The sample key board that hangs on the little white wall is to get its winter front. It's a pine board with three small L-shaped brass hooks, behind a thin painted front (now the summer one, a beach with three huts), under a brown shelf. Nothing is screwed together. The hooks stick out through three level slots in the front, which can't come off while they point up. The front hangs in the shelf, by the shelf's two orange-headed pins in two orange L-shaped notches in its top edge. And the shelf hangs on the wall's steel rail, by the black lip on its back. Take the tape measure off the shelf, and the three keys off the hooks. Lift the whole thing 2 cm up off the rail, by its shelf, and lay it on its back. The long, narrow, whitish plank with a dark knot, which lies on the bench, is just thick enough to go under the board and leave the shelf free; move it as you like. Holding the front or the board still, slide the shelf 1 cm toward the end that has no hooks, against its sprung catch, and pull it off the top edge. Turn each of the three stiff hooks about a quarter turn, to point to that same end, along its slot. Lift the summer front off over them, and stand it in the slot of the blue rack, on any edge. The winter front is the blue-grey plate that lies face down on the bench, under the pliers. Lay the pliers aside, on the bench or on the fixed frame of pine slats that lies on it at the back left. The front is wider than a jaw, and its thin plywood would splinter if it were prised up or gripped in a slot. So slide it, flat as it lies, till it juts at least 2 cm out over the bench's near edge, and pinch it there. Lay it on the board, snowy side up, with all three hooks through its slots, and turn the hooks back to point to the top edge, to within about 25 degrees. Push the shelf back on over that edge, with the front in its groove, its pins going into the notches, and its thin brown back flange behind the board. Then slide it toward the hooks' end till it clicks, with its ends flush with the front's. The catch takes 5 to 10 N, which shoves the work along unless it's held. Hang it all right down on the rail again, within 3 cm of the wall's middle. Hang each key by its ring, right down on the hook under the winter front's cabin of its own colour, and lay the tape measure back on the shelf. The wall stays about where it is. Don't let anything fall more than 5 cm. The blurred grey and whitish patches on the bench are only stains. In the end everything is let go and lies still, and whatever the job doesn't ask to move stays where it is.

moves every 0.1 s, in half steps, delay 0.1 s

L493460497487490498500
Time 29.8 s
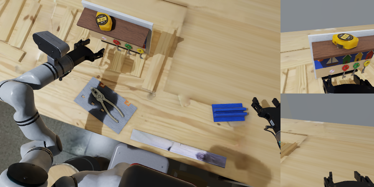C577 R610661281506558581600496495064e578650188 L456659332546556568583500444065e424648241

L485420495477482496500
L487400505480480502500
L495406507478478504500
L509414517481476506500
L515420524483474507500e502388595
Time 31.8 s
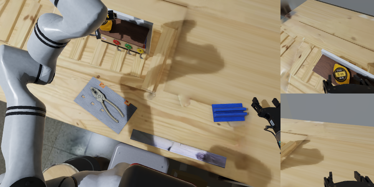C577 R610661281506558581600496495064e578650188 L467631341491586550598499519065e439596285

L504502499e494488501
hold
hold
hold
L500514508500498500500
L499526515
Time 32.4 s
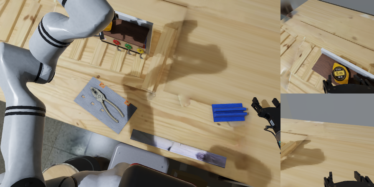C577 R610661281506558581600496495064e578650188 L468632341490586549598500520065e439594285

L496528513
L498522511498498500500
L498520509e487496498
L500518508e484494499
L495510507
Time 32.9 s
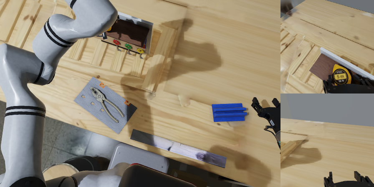C577 R610661281506558581600496495064e578650188 L468637343489587549598500521065e438596285

L497508505
L497510505
L497514507
L497514507
L499510504e490494500
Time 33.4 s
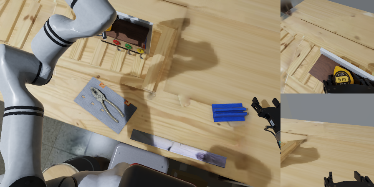C577 R610661281506558581600496495064e578650188 L467640345489587549598500521065e437596285

L498506502500500500465e490492500
L498500500502500500465
L500500500500500500476
L498500500500500500482
L498500500500500500482
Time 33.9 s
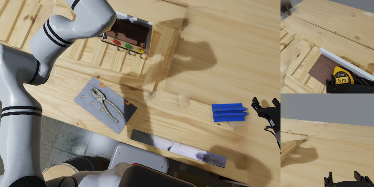C577 R610661281506558581600496495064e578650188 L467641345490587549598500521049e435595285

L498500500500500500482
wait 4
L506482489
L514462477500502500490
L531466460500510498490
L539486446498516498490
L541498437496518499490
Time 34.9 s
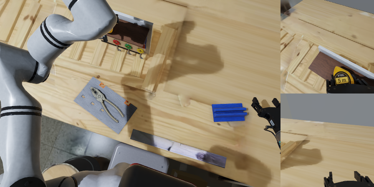C577 R610661281506558581600496495064e578650188 L470636339492587548598500518049e436593285

L527500460498512500490e492482500
L528506464498512500490e492480500
L536504454498514498490
L544510443498518498490
L531508460498512500490
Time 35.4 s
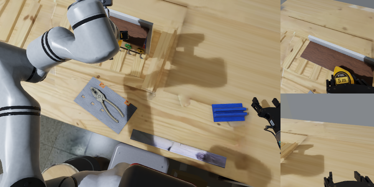C577 R610661281506558581600496495064e578650188 L479637327498588547600499505049e436592285

L534520467498512500490e500486500
L544530463500514500490e502486500
L549532458500518500490
L536522473498512500490
L539530480498510500490
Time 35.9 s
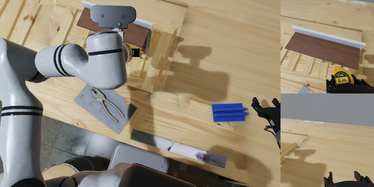C577 R610661281506558581600496495064e578650188 L488643317503589545600500494049e439592285

L548540483500512500490e518506501
L559548479500516498490e522510500
L540528486500512498490
L541532488502510500490
L549542491502512500490
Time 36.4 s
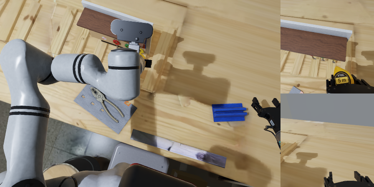C577 R610661281506558581600496495064e578650188 L498652314507589544599500485049e443595285

L559550487500516500490
L539532493502510500490
L541534492502510500490
L549542493502512500490
L557550487502514498490
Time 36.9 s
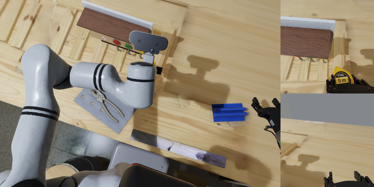C577 R610661281506558581600496495064e578650188 L509663312511589545597500475049e449600284

L541534490502510498490
L539536491500510500490
L548544493502512500490
L557550487502516498490
L541534490502512498490
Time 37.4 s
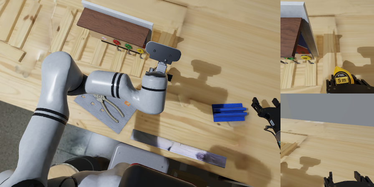C577 R610661281506558581600496495064e578650188 L520674310516588544594500465049e456607282

L539536491502510500490e522530486
L545544491504512499490
L550550482502514498490
L538536487502510498490
L527532491500506500490
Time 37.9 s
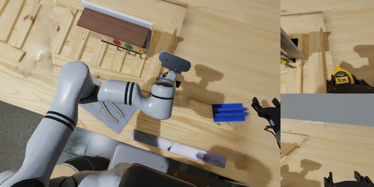C577 R610661281506558581600496495064e578650188 L531684308522587544590500456049e461613279

L519532494500506500490
L517528495
L513522495
L509518496
L506516497
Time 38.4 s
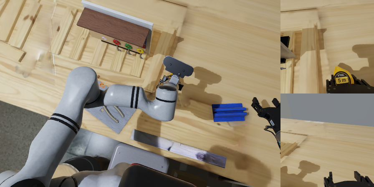C577 R610661281506558581600496495064e578650188 L534691308523587544589500454049e463616277

L504514497
L504514497
L504514497
L502514498
L504508497
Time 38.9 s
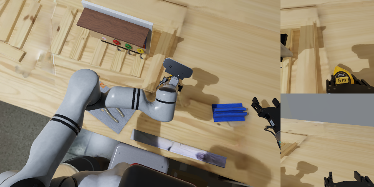C577 R610661281506558581600496495064e578650188 L534695307523587544588500453049e464618276

L504504497502502500516
L504500497502502500516
L504500497500502498513
hold
hold
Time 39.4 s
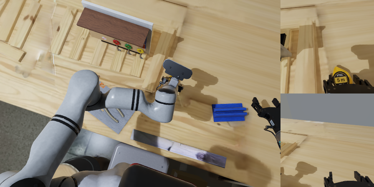C577 R610661281506558581600496495064e578650188 L535695307524587544588500453063e463619276

hold
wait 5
L491472485
L483444473
L467440500498496488480
L457448529496494478480
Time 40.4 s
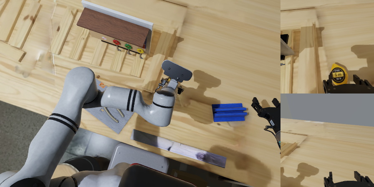C577 R610661281506558581600496495064e578650188 L533688304526586543588497452060e459617277

L441466552495490472487
L441474552496492468500
L454488537498494480500
L453490533500492478500e414524476
L451484534500492467500e394534457
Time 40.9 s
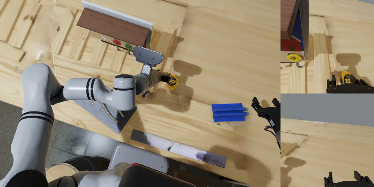C577 R610661281506558581600496495064e578650188 L523680312544580542586475456045e434619278

L430492540500486467500
L433492533502486467500
L440492526506484466500
L440494526508482468500
L446494518509482470500
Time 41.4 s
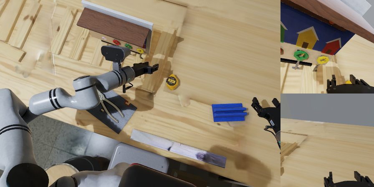C577 R610661281506558581600496495064e578650188 L509676320561561550579451464045e410627263

L452494517509482472500
L473498507505488483500
L477498508503488485500
L482490512507486482500
L478496510505486485500e512540435
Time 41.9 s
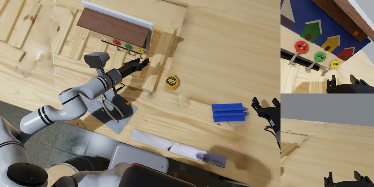C577 R610661281506558581600496495064e578650188 L500674324565545561572438469045e403635245

L487498505504490489500
L491498504500490490500
L493496505502492491500
L491494508504492491500
L491496508504490491500
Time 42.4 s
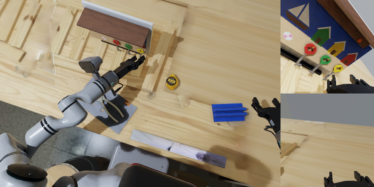C577 R610661281506558581600496495064e578650188 L497672326563536569568432473045e406642234

L491496508502490491500e527524462
L493498507502492491500
L498500502499494494500
hold
hold
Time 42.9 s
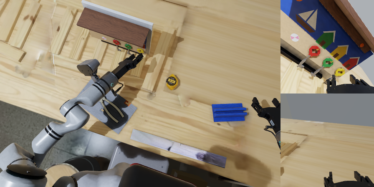C577 R610661281506558581600496495064e578650188 L495671328560531573566429475045e410646228

hold
hold
L503504507
L509506513
L513504516502502500500
L515502515
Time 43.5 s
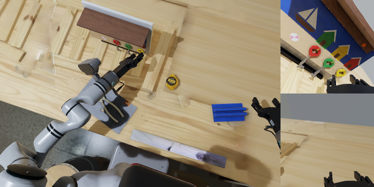C577 R610661281506558581600496495064e578650188 L496672329560531574567430476045e412647229

L515504513e520510506
L515504513502500498500e523512504
L512504510
L509502506
L507500503500500500470
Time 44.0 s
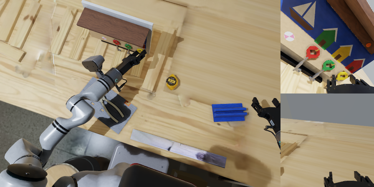C577 R610661281506558581600496495064e578650188 L499673333560530574566430475045e415648231

L502500502500500500470
L502498502500500500480
L502498500500500500488
L502498500500500500488
L500500500500500500488
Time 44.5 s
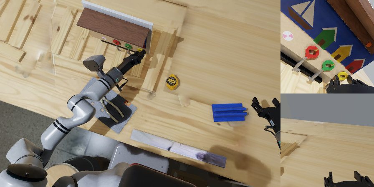C577 R610661281506558581600496495064e578650188 L499673333560530574566430475028e416648232

L500494500
L500486500
L500482502
L500484502
L499488496
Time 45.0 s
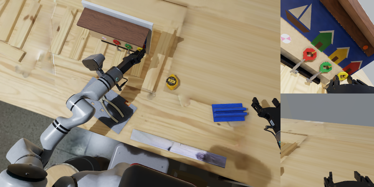C577 R610661281506558581600496495064e578650188 L499671333560531574566430475028e416648231

L498494490
L494502489
L495502487
L495500487
L495500487
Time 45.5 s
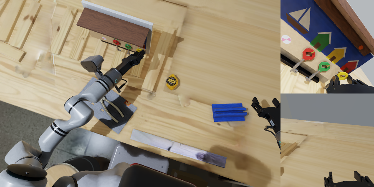C577 R610661281506558581600496495064e578650188 L499670331560530574566430475028e415648230

L495502487
L497502493
hold
hold
hold
